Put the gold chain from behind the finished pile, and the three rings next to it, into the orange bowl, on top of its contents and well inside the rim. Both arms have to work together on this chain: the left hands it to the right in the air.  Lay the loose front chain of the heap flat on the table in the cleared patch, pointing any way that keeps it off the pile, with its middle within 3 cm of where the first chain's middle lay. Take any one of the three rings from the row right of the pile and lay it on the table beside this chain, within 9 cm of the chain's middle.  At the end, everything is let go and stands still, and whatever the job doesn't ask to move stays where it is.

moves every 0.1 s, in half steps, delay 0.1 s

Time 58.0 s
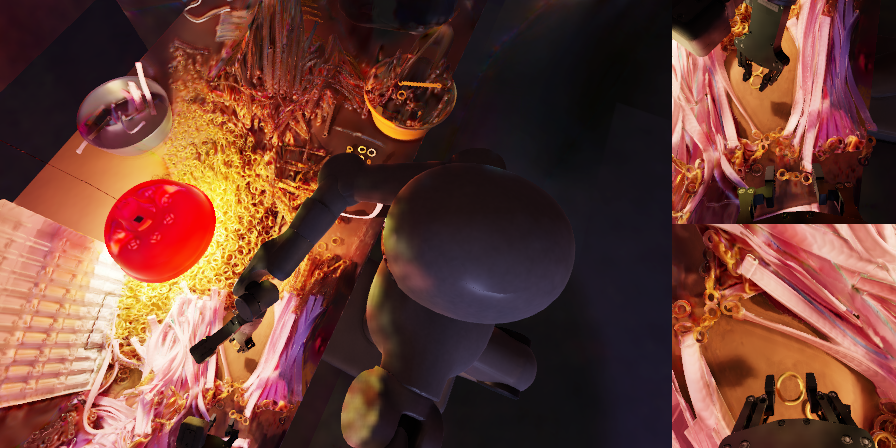C570 R432744251460584463432500574029e507673338 L438712210513582556598499479035e499623157

R495496503
R495496503
R497498502
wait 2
R511482521
R523464542
R525456553
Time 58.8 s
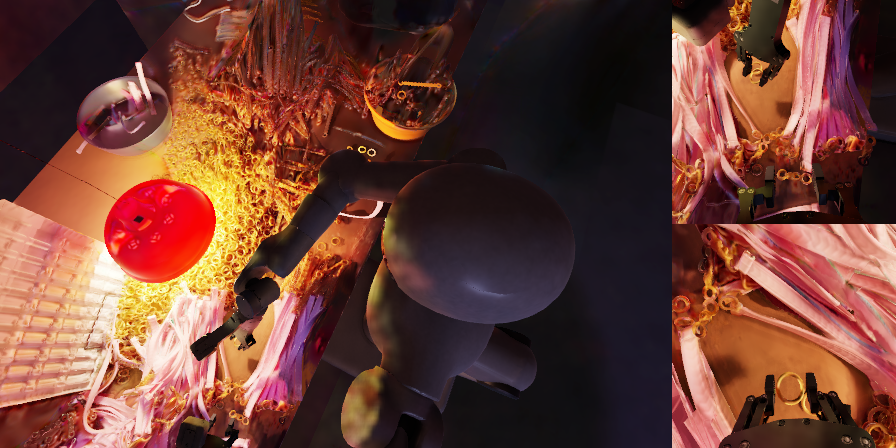C570 R434741254460584464432500574029e508672341 L438712210513582556598499479035e499623157

R527456551
R530462552499500498490
R529466555
R531472558500502500490e526474561
R532478560e528470560
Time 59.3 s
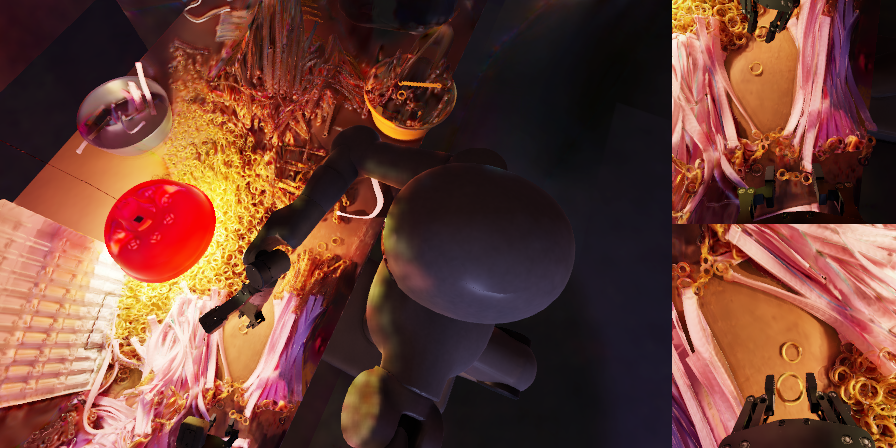C570 R442731269461585463433502574029e514669358 L438712210513582556598499479035e499623157

R532486563503504501490
R534490563
R536492562502504499490
R536494562e541472552
R535494561499504498490e542468549
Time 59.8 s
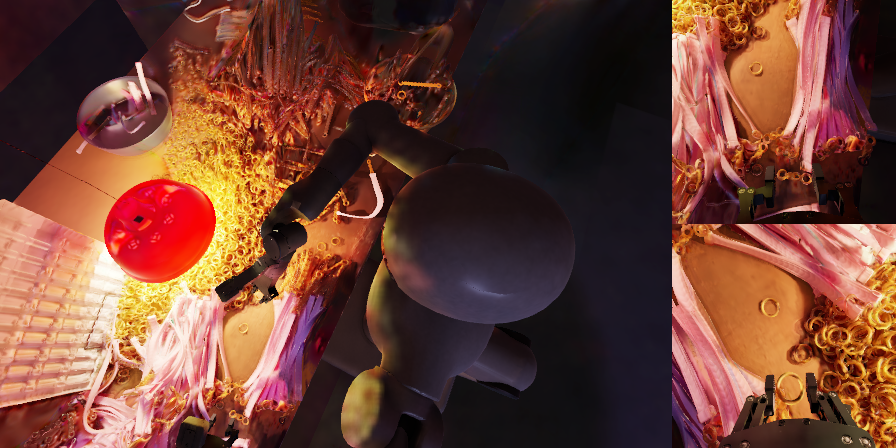C570 R451728285460585466435501576029e524664372 L438712210513582556598499479035e499623157

R534496566502504499490
R535498565502504499490
R536496562502504499490
R536496562502504499490
R536496562501504497490
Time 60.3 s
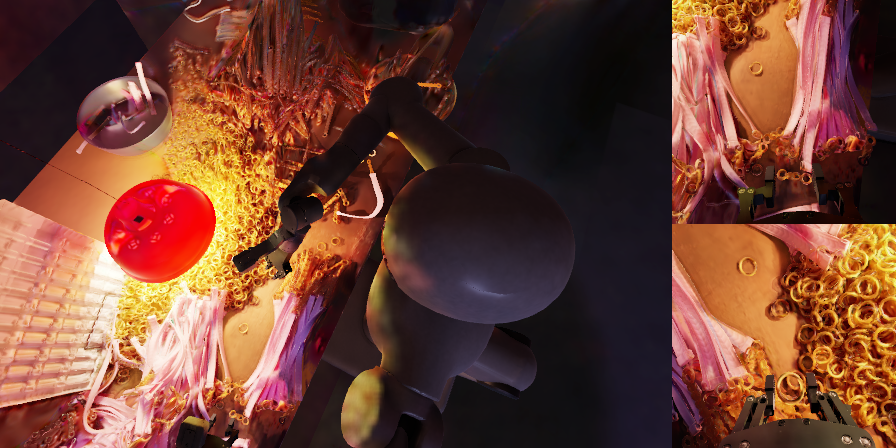C570 R459726302460586468438501579029e537658383 L438712210513582556598499479035e499623157

R537498564501504497490
R537498564502504499490
R538498561502506499490e562470528
R536496562e561468523
R534494563502504499490
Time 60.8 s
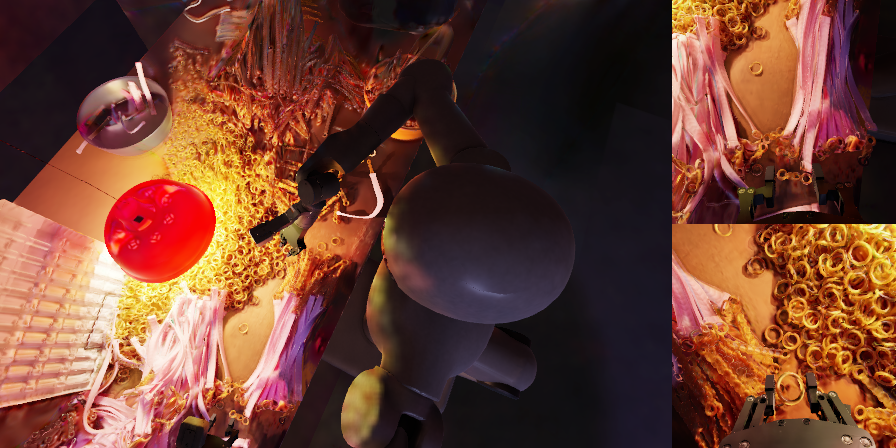C570 R469726318460587470441501581029e553653390 L438712210513582556598499479035e499623157

R537496564502506499490
R538496561502506499490
R538496561
R537494560499504498490
R539494560501506497490
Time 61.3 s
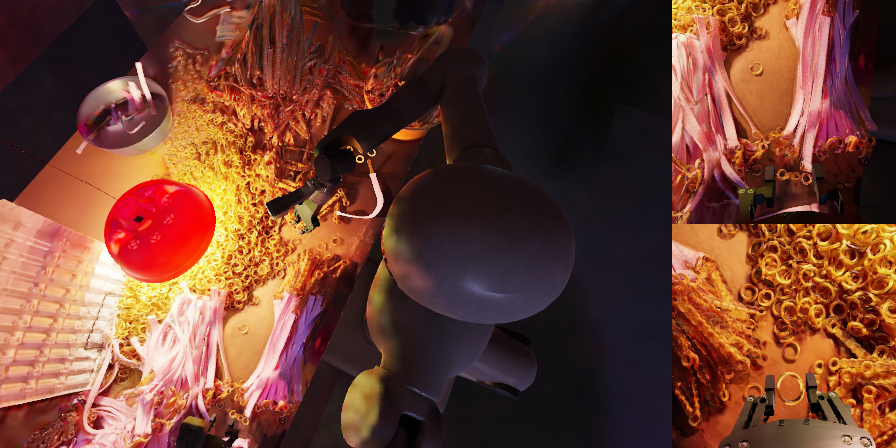C570 R478724334460587472444501583029e570647393 L438712210513582556598499479035e499623157

R539494560502506499490
R539494560500506500490
R539494560500508500490
R540492557502508499490
R542492556501506497490
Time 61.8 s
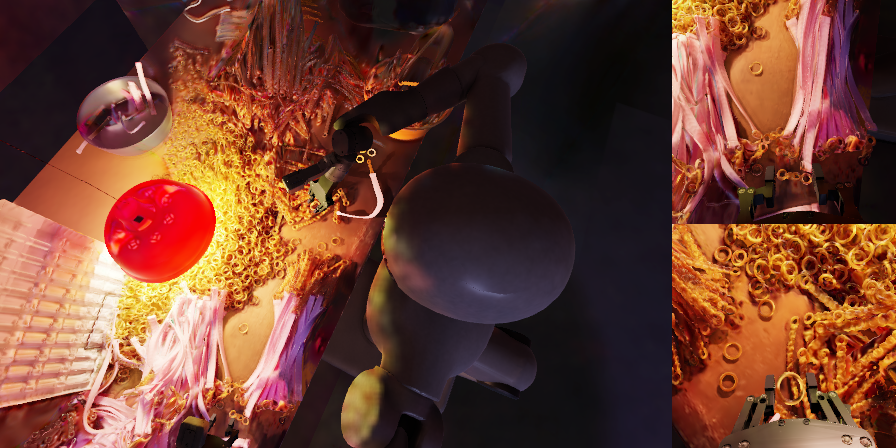C570 R488722349460588476449501586029e588644391 L438712210513582556598499479035e499623157

R540492557499506498490
R539492560500506500490
R541492559502508499490
R543492558502508499490
R542490556500506500490
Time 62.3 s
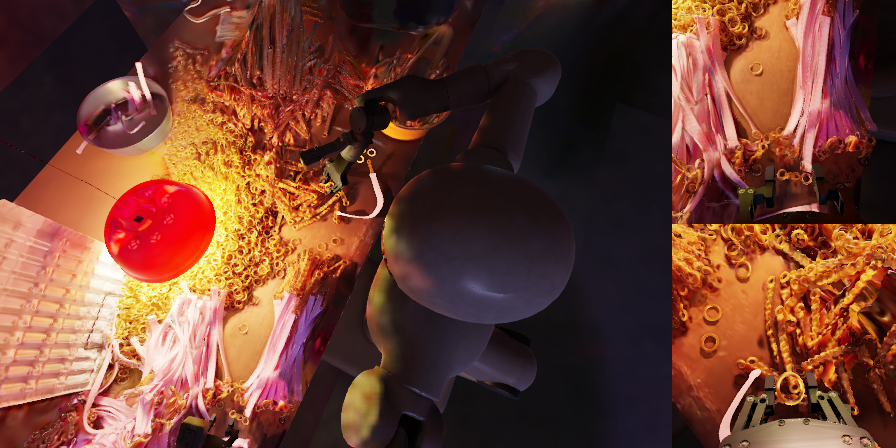C570 R499720364460589478453501588029e602641386 L438712210513582556598499479035e499623157

R541490559500508500490
R541490559502508499490
R543490558502508499490
R545490557500508500490
R546490556499508498490e533476473
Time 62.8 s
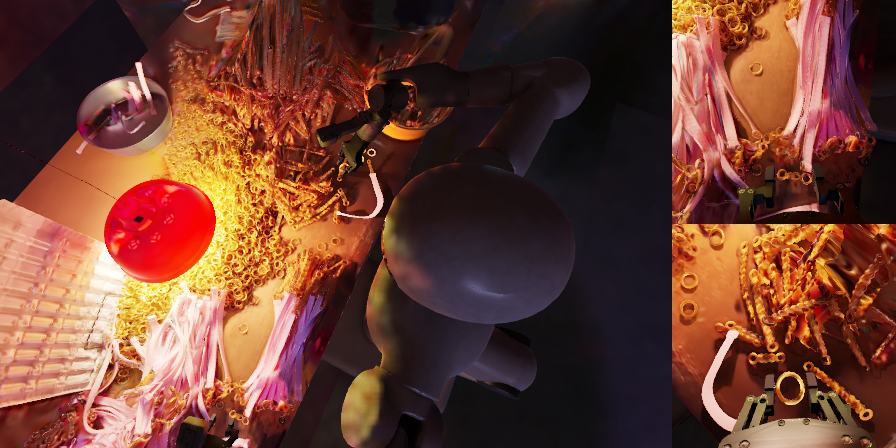C570 R510717378459589481459501591029e613639379 L438712210513582556598499479035e499623157

R546490556501508497490e527474476
R551494553501508497490
R550492554502510499490
R550492554501510497490
R550490554501508497490
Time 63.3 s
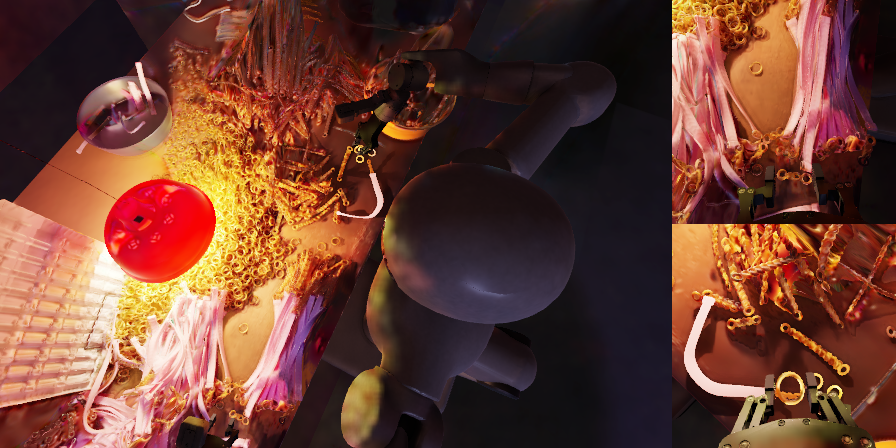C570 R522714392459590484466501594029e621635373 L438712210513582556598499479035e499623157

R550490554502508499490
R550490554500508500490
R550490554499508498490
R551490556501508497490
R550490554502508499490
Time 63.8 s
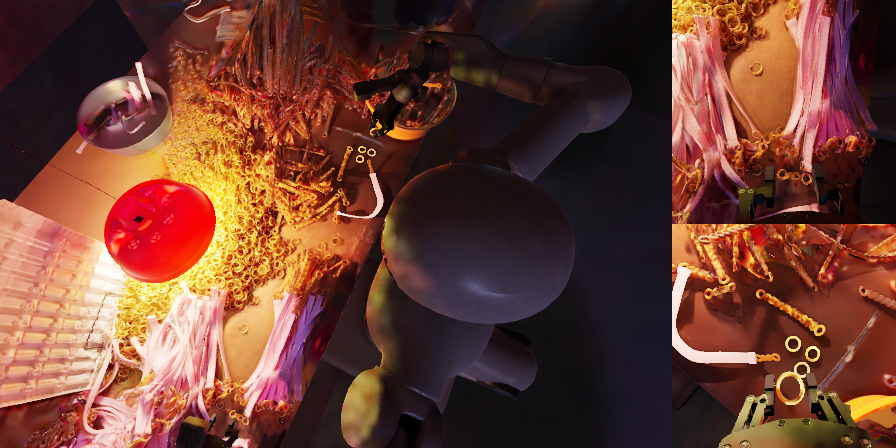C570 R534711406459590487472501596029e624633368 L438712210513582556598499479035e499623157

R550490554502510499490e505480490
R550492554501510497490e501478494
R551496553500508496490
R551496553501508497490
R550498554502510499490
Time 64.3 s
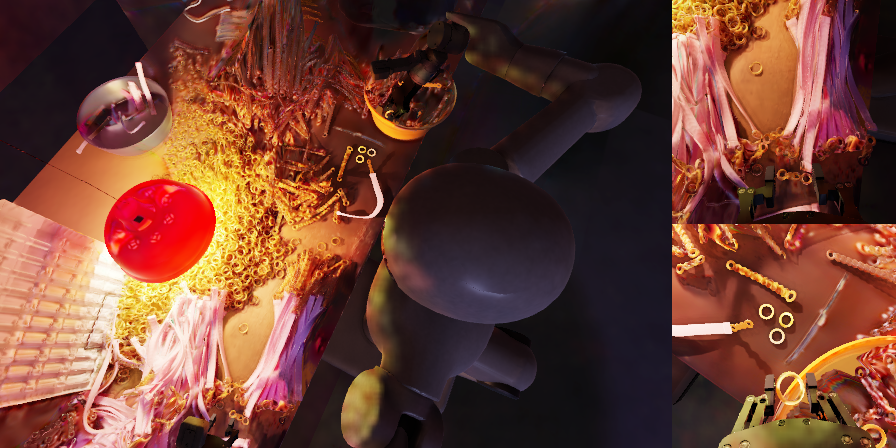C570 R545709418459591490479501598029e625630367 L438712210513582556598499479035e499623157

R550502554500510500490
R551508553499510498490
R550514554499512498490e487486513
R542518549499510498490e485486514
R531514531500506496490
